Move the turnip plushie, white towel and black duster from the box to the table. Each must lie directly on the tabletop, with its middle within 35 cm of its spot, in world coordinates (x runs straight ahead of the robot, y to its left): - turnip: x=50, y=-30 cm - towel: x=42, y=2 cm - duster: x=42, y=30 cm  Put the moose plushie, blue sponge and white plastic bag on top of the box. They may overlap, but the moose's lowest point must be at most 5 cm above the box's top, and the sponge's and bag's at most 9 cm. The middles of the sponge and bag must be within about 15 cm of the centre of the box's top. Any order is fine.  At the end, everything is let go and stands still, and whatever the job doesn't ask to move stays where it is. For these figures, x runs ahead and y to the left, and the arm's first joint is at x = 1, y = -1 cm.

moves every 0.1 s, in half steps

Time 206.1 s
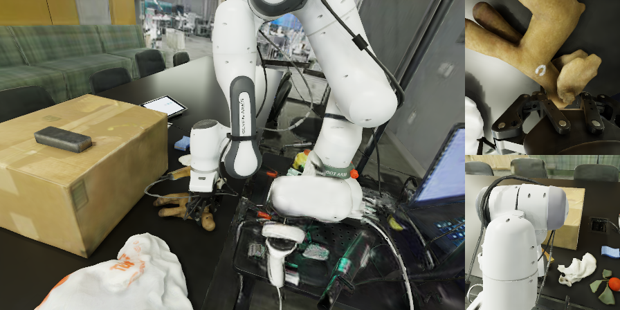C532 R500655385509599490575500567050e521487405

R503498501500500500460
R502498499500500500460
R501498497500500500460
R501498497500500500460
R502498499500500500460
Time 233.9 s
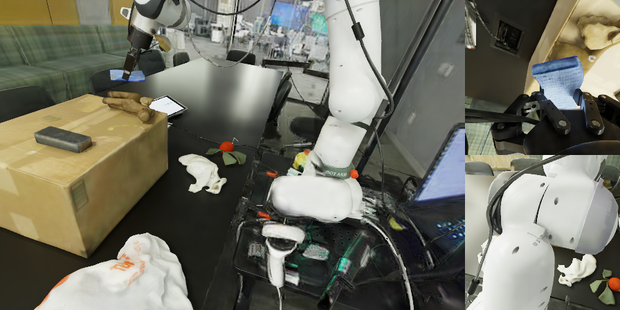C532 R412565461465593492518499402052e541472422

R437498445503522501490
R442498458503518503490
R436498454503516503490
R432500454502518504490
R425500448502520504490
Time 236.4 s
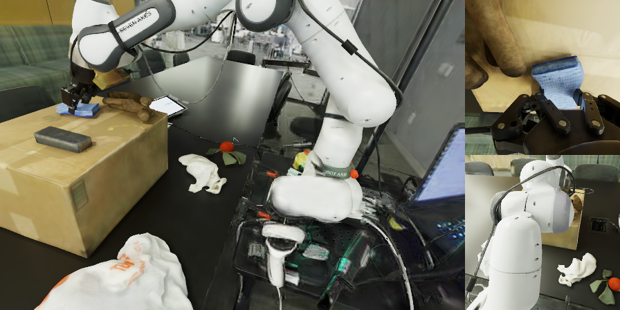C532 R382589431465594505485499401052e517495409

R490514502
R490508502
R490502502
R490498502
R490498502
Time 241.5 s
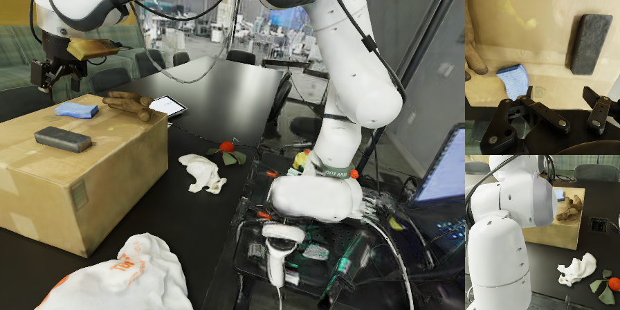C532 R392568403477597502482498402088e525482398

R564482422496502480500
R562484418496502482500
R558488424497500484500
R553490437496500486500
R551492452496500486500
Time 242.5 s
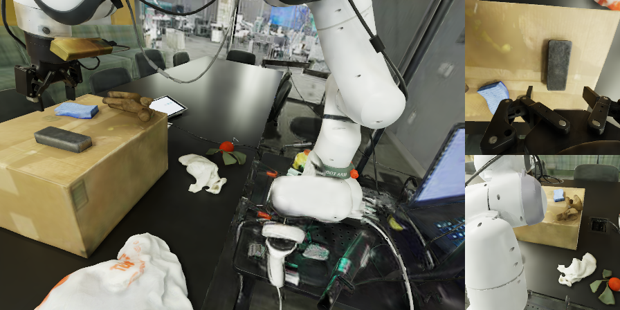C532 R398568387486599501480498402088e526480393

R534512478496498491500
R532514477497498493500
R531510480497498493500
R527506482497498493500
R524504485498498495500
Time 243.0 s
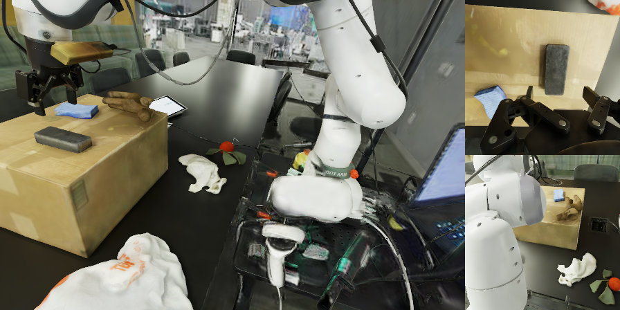C532 R400569385488599501480498402088e526480392

R523502488498498495500
R523502488498498495500
R524502490498498495500
R524500490498498495500
R524500490498498495500
R521500489498498495500
R521500489498498495500
R521500489498498495500
R521500489498498495500
R522500490498498495500
R522500490
R517498495
R517496499
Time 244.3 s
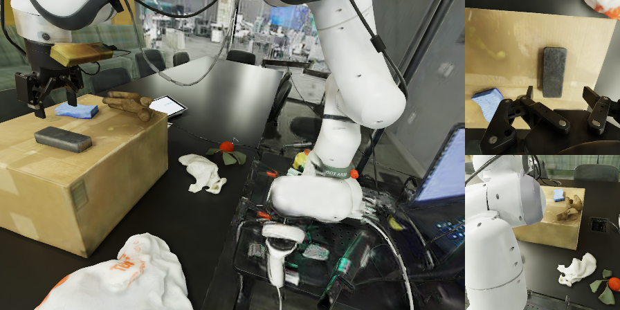C532 R401570383489599500480498402088e526480392

R515496500
R515496500
R515496500
R515496500
R515496500
R513494501
R512494501
R510492502
R507494501
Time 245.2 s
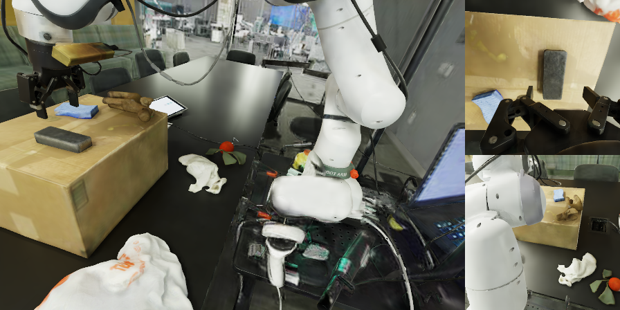C532 R402570383490599500480498402088e526480392

R505496502
R504496500
R504498500
R500518500498500496500
R496538500499500492500
R488560499500500485500
R479574498499500483500
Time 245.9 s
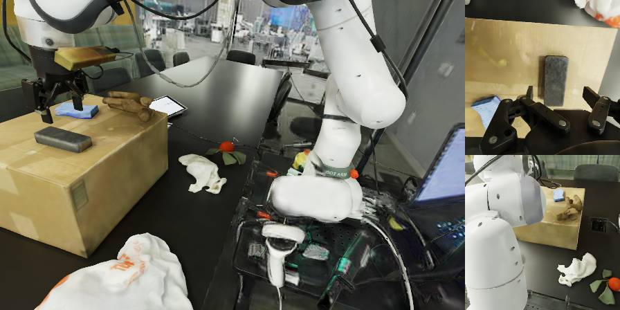C532 R405574383495600500480499402088e525481392

R470570496499500487500
R466564497499500492500
R468554497
R471544498
R474534496
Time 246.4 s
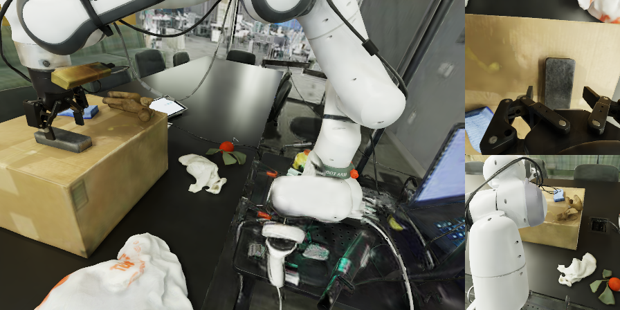C532 R403585383501600500480501402088e519489392

R477524497
R477522497
R477522497
R477524497
R477526497
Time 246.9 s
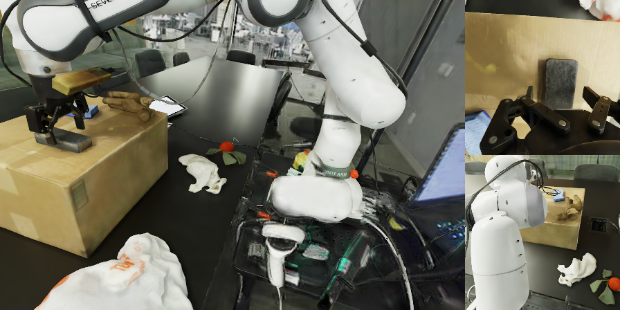C532 R403588383502600500480501402088e518491392

R477526497
R475520498
R474516496
R472512497
R472510497
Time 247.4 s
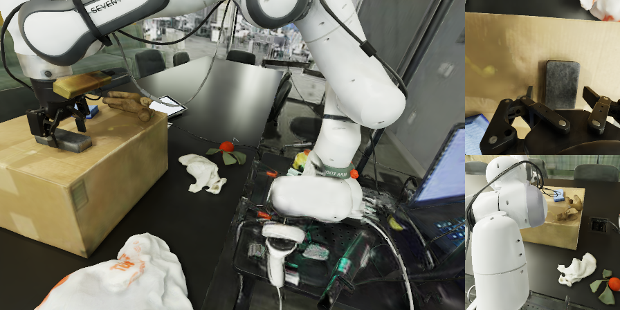C532 R404589383503600500480501402088e518492392

R472510497
R472510497
R472510497
R477510497
R484508498
R490504498
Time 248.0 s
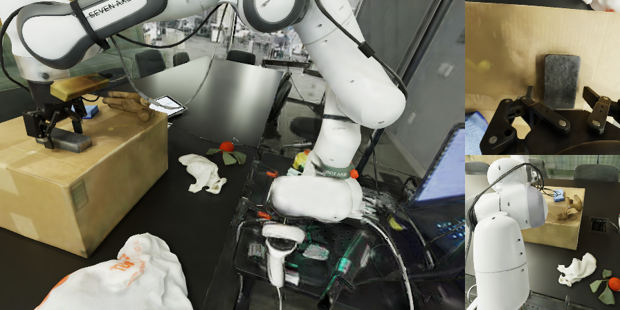C532 R401591383501600500480500402088e517493392

R495500498
R497498499
hold
hold
hold
R500498500500500500460
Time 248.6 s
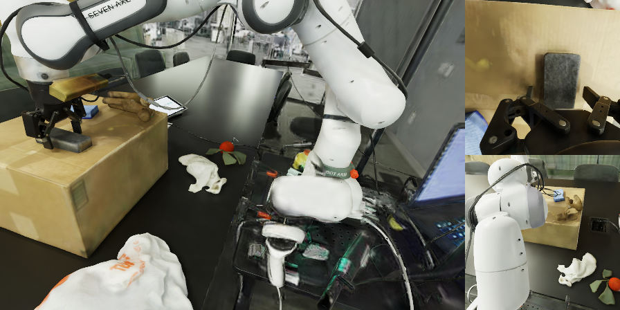C532 R400591383500600500480500402088e516494392

R500498500500500500460
R500498500500500500460
R500498500500500500460
R500498500500500500460
R500500500500500500460
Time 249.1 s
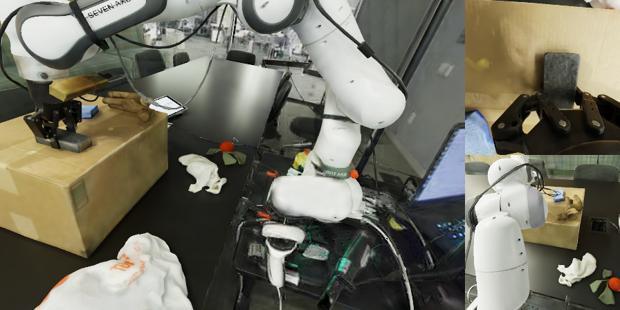C532 R400591383500600500480500402051e516494392

R502500499500500500460
R502500499500500500460
R502500499500500500460
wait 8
R502482499
R502464499
R525446498
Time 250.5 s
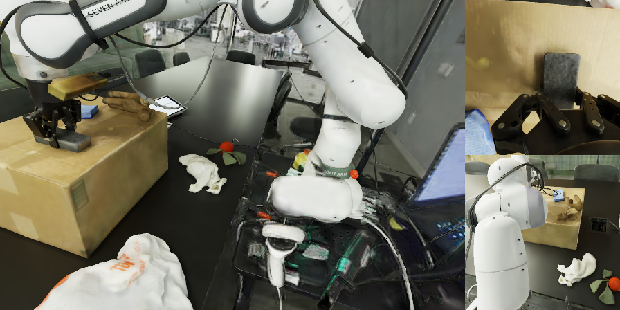C532 R400590383499600500480500402051e517493392

R551430497
R583432494500494496490
R609440494500490496490
R619452493500488496490
R627462497501482497490
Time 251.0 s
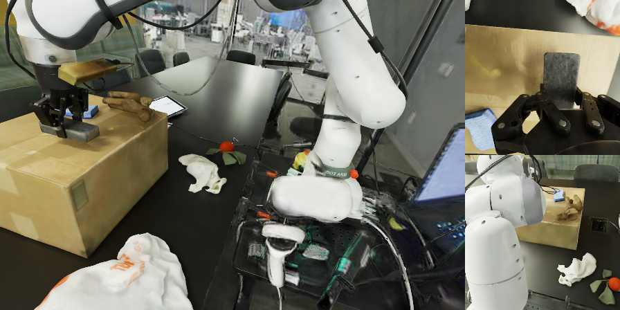C532 R409580381500600500483500402051e525482392

R631470499501478497490
R633472500499476498490
R608478503500480500490
R608478503500480500490
R611480504500476500490
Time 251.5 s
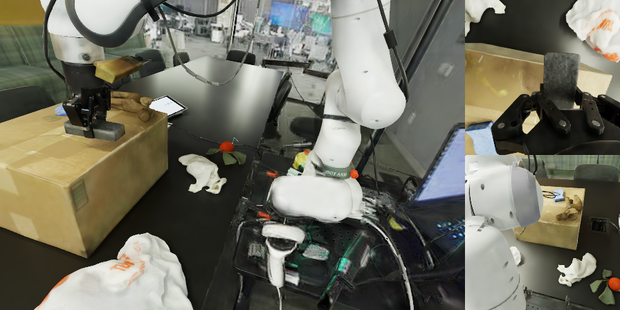C532 R426577380501600500493501400051e537469392

R617480503498474501490
R596482506498478501490
R599486507498476501490
R602492503498474501490
R612498501498470501490
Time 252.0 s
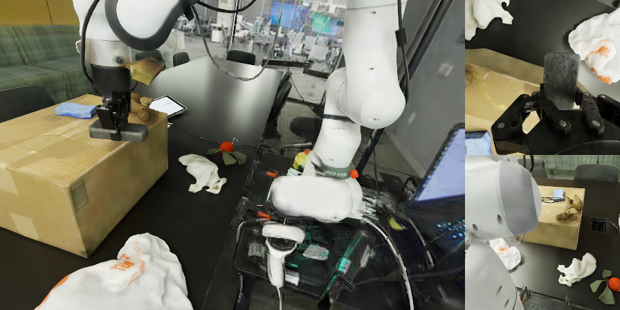C532 R441577379502600501507501400051e549461393

R592498501499476503490
R590508502497476503490
R590520502497474503490
R597532503496470502490
R578524503496476502490
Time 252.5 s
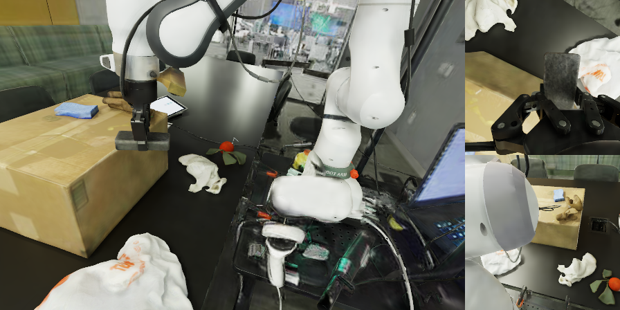C532 R455581378501600501521501402051e557457393

R567534503496476502490
R558546503497474503490
R557562501496470502490
R545550502498476501490
R535558504498474501490
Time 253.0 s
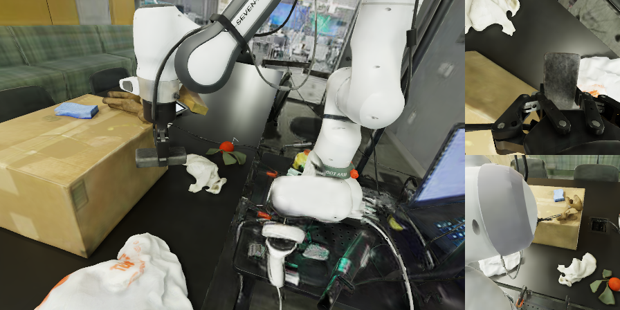C532 R466592378501600501536500407051e559457393

R521568504498472501490
R516584506498470501490
R510572507500476500490
R503578507500474500490
R496582506501472502490
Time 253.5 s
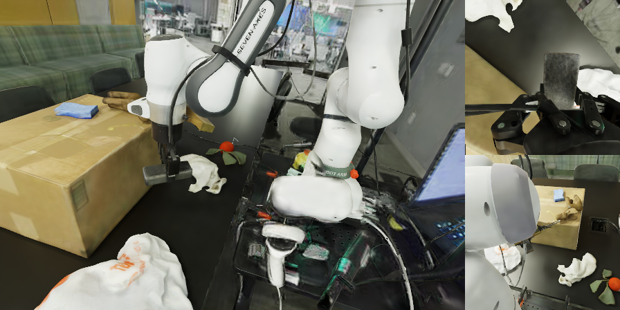C532 R470605377501600500549500413051e553459393

R494592507501470502490
R494576507500476500490
R494580507500476500490
R490584511498476501490
R485592511500474500490
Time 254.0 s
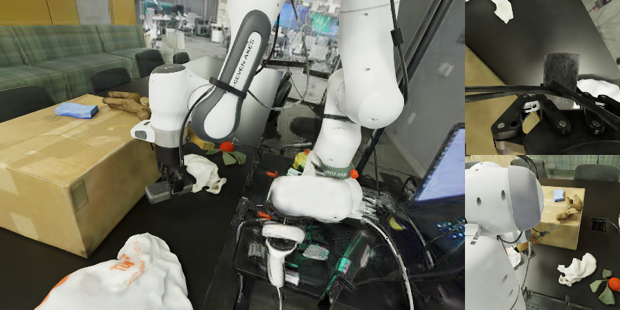C532 R472620377501600500560500420051e542466393

R484576514500478500490
R481582512500480500490
R481586511501478502490
R480596509501476502490
R482604508501478502490
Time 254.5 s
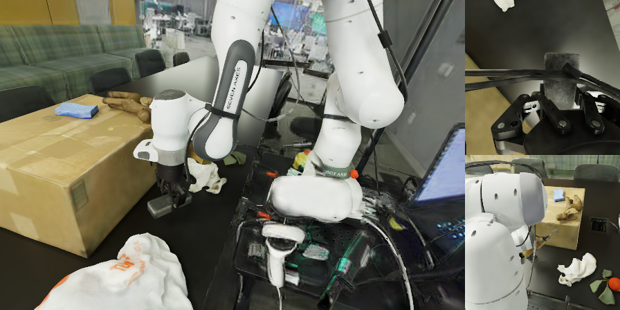C532 R472634377501600499569499427051e531474394

R483604505503480501490
R481592506503482501490
R481578506503486501490
R479564507503488501490
R480552509503490501490
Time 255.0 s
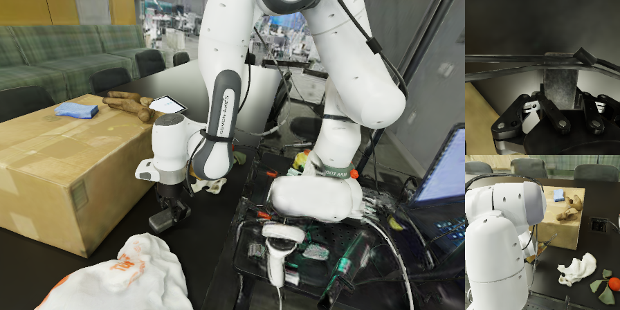C532 R472648377501600499573498431051e522485392

R480542509503492501490
R482532508503494501490
R484528509503494503490
R484526509503494503490
R487526510503494503490
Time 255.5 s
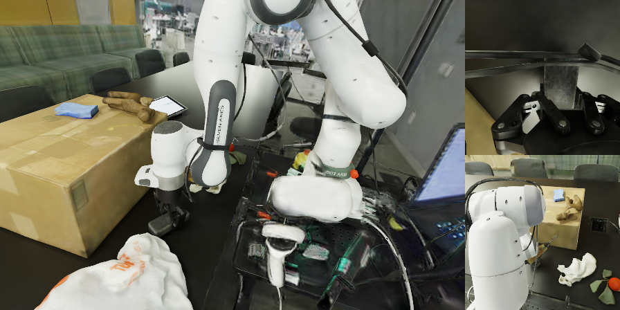C532 R471654377501600499573499432051e519490391

R486526508503494501490
R486524508
R486520508
R487514510
R487510510502494504490
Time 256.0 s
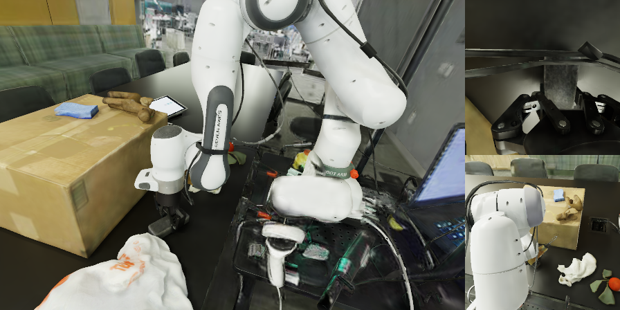C532 R471657377502600499574498432051e517492391

R487506510502494504490
R489504509503494501490
R491504510
R491504510
R491504510
R491504510
R491504510
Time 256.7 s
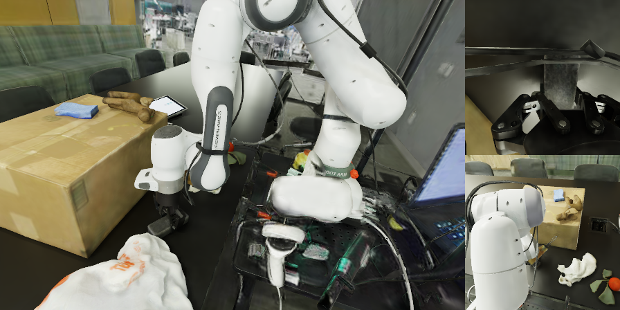C532 R470657377501600499574499433051e517492391

R492504508
R496504506
R499504503
hold
hold
hold
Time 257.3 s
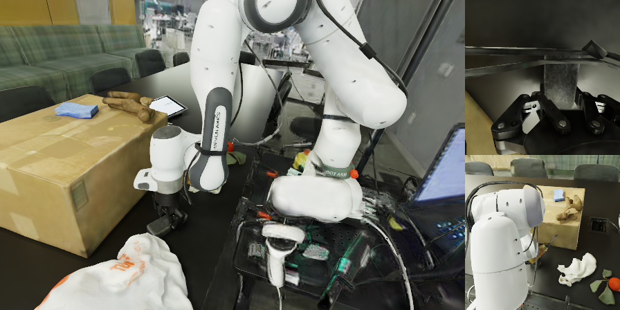C532 R470657378500600500575500434051e517493390

R501500502500500500526
R501500502500500500526
R501500502500500500526
R501500502500500500519
R501500502500500500510
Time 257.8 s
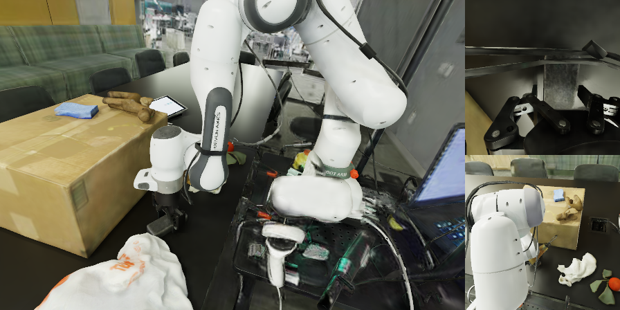C532 R470657378500600500575500434076e517493390

hold
hold
hold
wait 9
R500482500500500500512
R500462500500500500512
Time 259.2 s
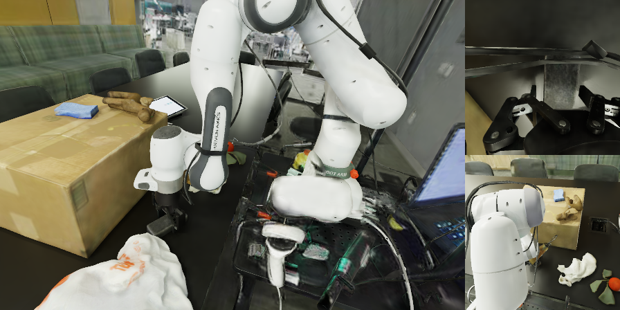C532 R469657378500600500575500434082e518492391

R500432500500500500510
R502402499
R509370496495502498500
R515348494489504496500
R510344467482508495500
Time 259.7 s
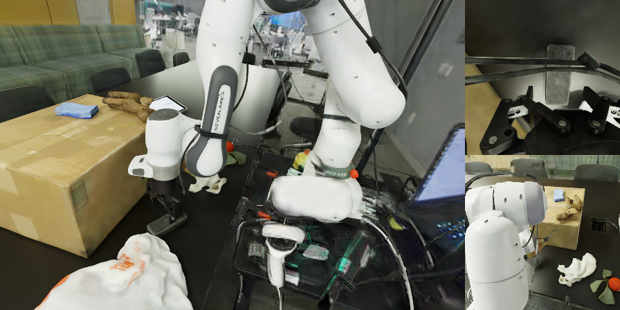C532 R466643377499600498575499434088e524483393

R502348445478508494500
R496376425478508494500
R494404417479506496500
R494426415479506496500
R498452442485504496500e519484518
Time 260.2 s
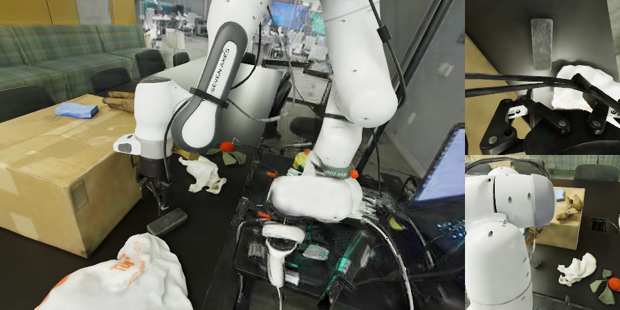C532 R463625365499599486572491432088e533473398

R490456443485506496500
R482456440482508495500
R474450426481510495500
R480460439485508496500
R479464433484506494500
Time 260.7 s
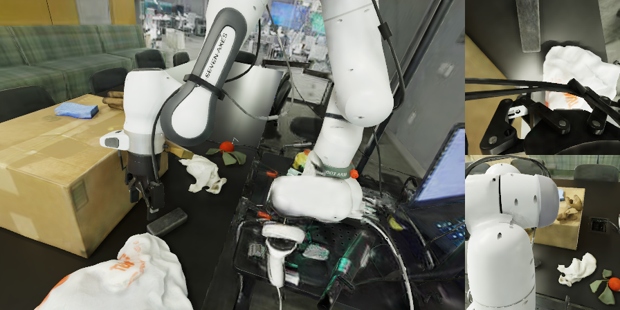C532 R459618353499597478571485431088e534472400

R479466426482508495500
R473466418480508494500
R471472414482508495500
R474480420484508494500
R478488429486508493500
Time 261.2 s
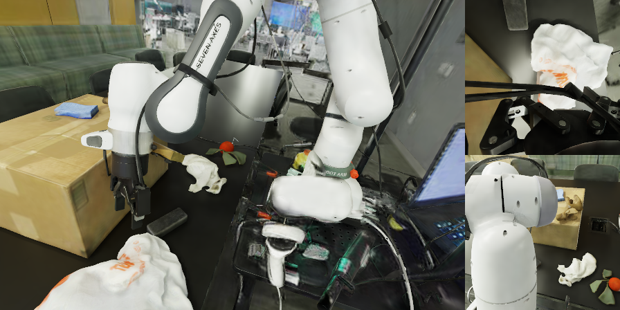C532 R455613341499595470570480432088e533473399

R481494436486508493500
R487504447489508494500
R491510456490508493500
R495512463493508494500
R494512467493508494500
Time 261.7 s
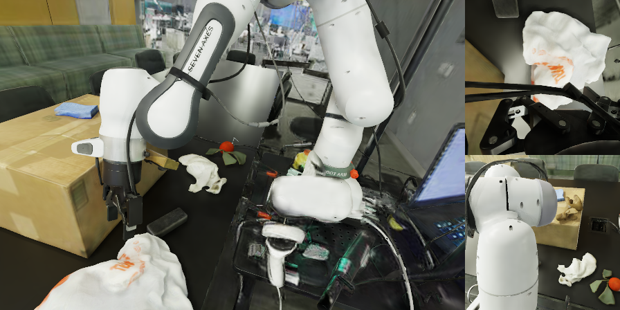C532 R453614334500594466569475432088e529477399

R493510470494508496500
R492510473495508498500
R491512474495508498500
R490508476495508498500
R489504481496508500500
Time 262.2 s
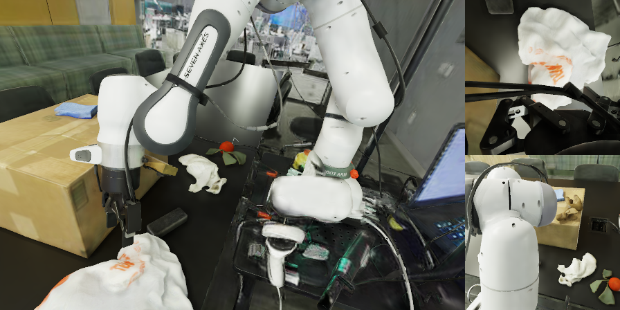C532 R454617332501593465569473433088e527479399

R491500484496508500500
R492496486497508499500
R492496486497508499500
R492494486497508499500
R492494486497508499500
R494496487497508499500
R494496487497508499500
R494496487497508499500
R494496487497508499500
R494496487497508499500
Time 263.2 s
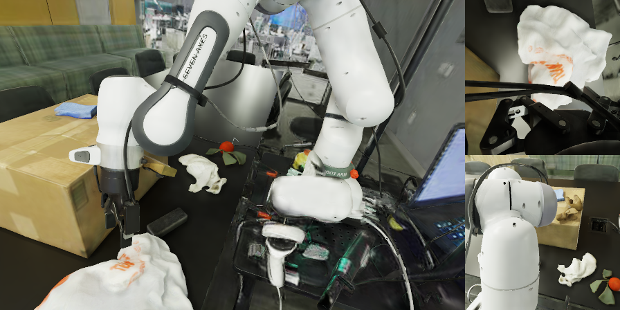C532 R453617331501593464568473432088e526480399

R494496487497506499500
R496498491
R496498495
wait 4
R498520490
R495542483
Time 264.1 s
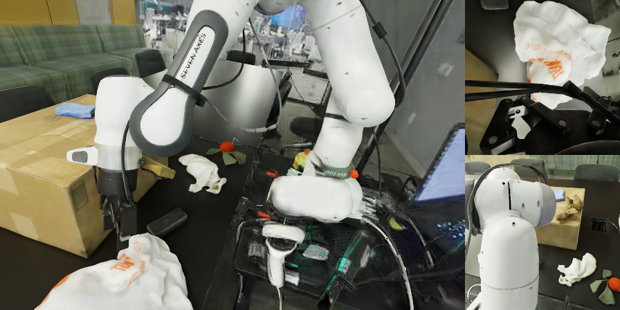C532 R452617329500593463566472431088e525481398

R493568470
R491586465
R491574469
R492576473
R493574479
